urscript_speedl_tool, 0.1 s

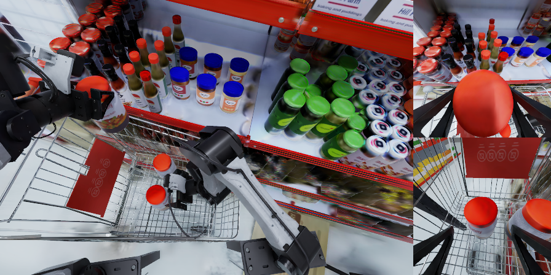R -100 771 160, -83 55 -6, -3 6 100, 98. L -255 383 321, 26 53 81, 96 -2 -29, 82. Camera 583, 5 88 46, 100 -6 0

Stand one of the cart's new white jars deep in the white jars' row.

speedl(in_tool([-0.005, -0.003, 0.003, 0.01, 0.01, 0.03]), a=5) # right
rq_move(0) # right
speedl(in_tool([-0.004, -0.002, -0.002, 0.00, 0.00, 0.00]), a=5) # left
rq_move(148) # left
